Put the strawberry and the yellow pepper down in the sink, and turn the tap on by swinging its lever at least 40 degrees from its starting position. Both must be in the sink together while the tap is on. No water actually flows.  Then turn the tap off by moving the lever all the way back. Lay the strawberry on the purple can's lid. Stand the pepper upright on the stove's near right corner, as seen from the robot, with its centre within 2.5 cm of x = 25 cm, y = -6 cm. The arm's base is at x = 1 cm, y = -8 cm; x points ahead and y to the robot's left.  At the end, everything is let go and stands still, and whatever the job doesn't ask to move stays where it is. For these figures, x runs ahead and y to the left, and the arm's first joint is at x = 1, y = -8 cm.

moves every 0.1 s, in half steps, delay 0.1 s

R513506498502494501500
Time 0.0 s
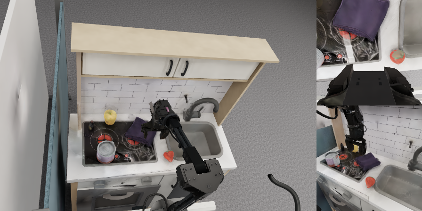C549 R541691369507600498400507496050

R524516497502486501500
R545526494500478503500
R560536489500472503500
R550530488500482503500
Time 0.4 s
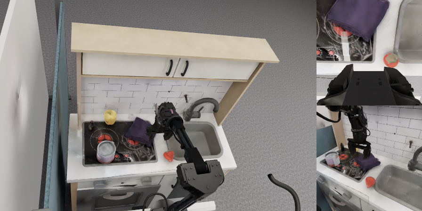C549 R548694369506600499402506480050

R538528490500486503500
R533530492502482501500
R532528491500486500500
R526526491499488502500
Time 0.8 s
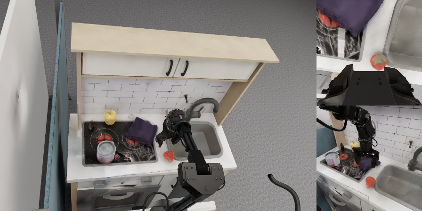C549 R556699368505600500405504468050

R521522494500490503500
R514516493
R508514494500498500500
R507518495500494500500
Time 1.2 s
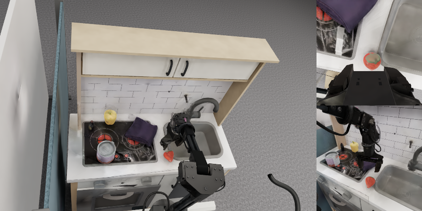C549 R561701368503600502408504462050

R508520494500494500500
R509520492499494502500
R508520494499494502500
R507518495
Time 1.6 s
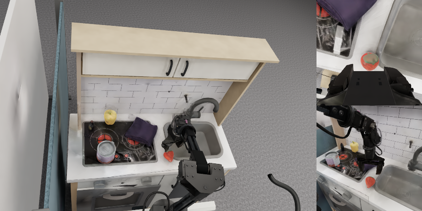C549 R562703368503600502410504457050

R502512494
R500508494
R500508494
R500508494
R498508496
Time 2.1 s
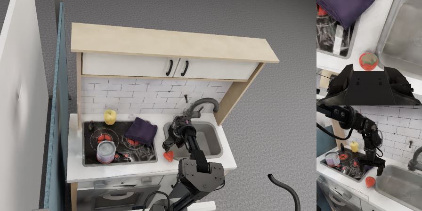C549 R563704367503600502410503457050

R500506497
hold
hold
hold
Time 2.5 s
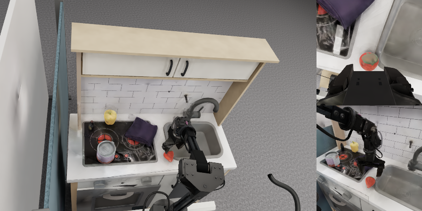C549 R563705367503600502410503457050

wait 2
R498514499
R497526497
R497542495
R497550497
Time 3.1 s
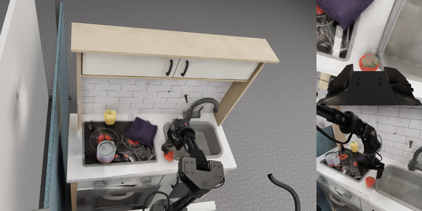C549 R563709367503600503410504457050

R498542496
R498530496
R497514500500500500460
R500504500500498500460
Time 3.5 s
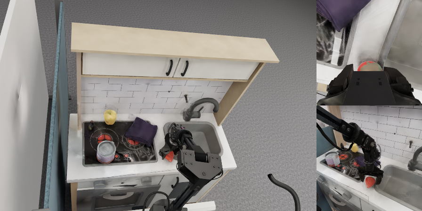C549 R563716367503600502410503457044

R500500500500500500463
R498500499500500500463
R498500499500500500464
hold
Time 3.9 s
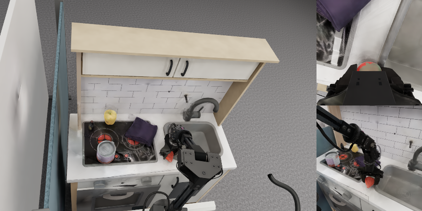C549 R563717367503600502410503456037

R500482500
R500466500
R499456502
R500450503
R500464506
R500482506
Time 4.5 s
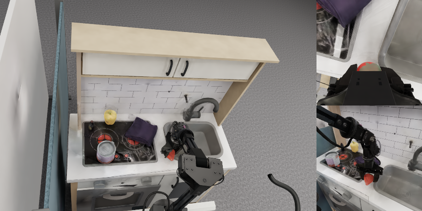C549 R563712365502600501410502457037

R500492503
R500492503
R500492503
R500492503
R500494503
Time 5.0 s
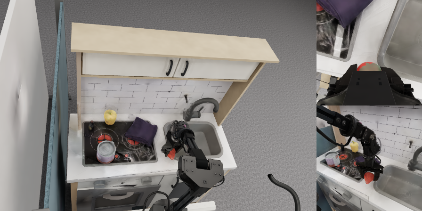C549 R563710366502600501410503457037

hold
hold
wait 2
R513494509
R527486518500502500490
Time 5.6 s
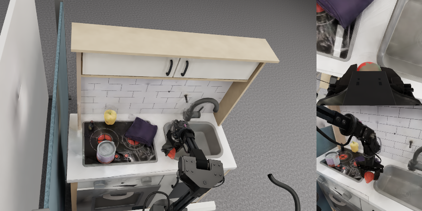C549 R563709366502600502410503457037

R546486529500504500490
R559490536500506500490
R565494538497508500490
R563502537497508500490
